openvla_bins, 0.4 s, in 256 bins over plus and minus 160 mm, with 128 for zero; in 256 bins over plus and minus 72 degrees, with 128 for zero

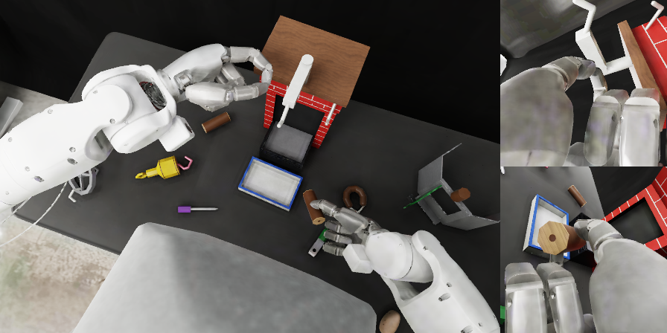R 138 87 761, -89 -37 27, -11 -40 -91, 26, tips -45 -81 195, -44 -114 195, -22 -78 96, -3 -81 91, 17 -87 82. L 29 -126 528, 95 30 -2, 25 -76 61, 0, tips -34 98 185, -35 103 186, -17 82 97, 2 84 90, 22 86 82. Camera 875, 0 -32 -95

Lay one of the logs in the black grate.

84 51 162 123 164 133 0 128 128 128 128 128 128 128 128 128 128 128 128 128 128 128 128 128 128 128 128 128 0 128 128 128 128 128 128 128 128 128 128 128 128 128 128 128
